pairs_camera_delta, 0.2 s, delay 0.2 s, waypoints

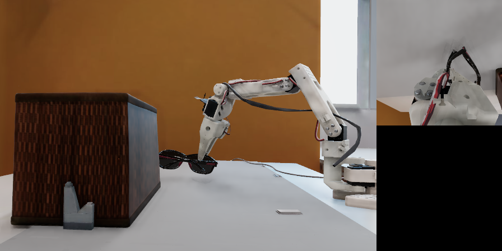R 36 66 737, -33 91 25, -42 9 -90, 3. Camera 112, 2 -100 1

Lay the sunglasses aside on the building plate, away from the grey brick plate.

position x=-4 y=+15 z=+6 rotation rx=-0.4 ry=+0.0 rz=-0.9 grip=+23
